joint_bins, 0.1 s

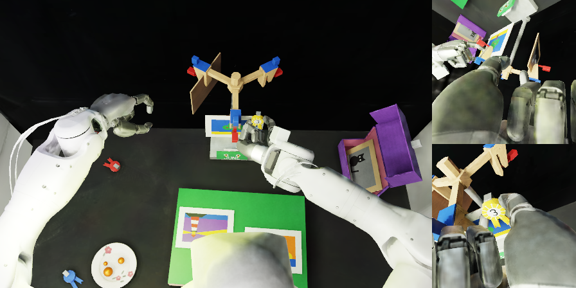R joints 85 -38 7 95 138 -8 30, 601 -57 279, 100 -2 -8, 1 -92 40, 32, tips -48 -78 198, -44 -116 199, -22 -77 99, -1 -79 92, 17 -86 81. L joints 112 -65 -12 87 -72 18 0, 566 236 341, 16 -51 -84, 99 8 14, 27, tips -45 80 195, -43 115 196, -20 76 100, 0 78 94, 19 84 83. Camera 49 44 1232, 45 1 -90, 2 -100 -1

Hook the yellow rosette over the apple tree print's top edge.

127 128 128 128 127 128 127 52 128 128 128 128 128 128 128 128 128 128 128 128 128 128 128 128 128 128 128 128 128 128 76 128 128 128 128 128 128 128 128 128 128 128 128 128 128 128
